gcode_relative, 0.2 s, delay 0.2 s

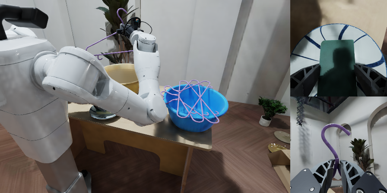R 555 -38 515, 60 76 26, 80 -59 -11, 13. L 396 46 42, 21 -40 -89, -88 -47 1, 58. Camera -286 -516 637, 79 33 -51, 38 -92 0

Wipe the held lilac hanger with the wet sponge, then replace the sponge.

T1 G91 G1 X-15.1 Y-14.6 Z7.9 A-0.9 B-5.2 C1.7 S0.0
T2 G91 G1 X-1.4 Y-0.1 Z27.9 A-0.5 B-0.4 C1.4 S17.0
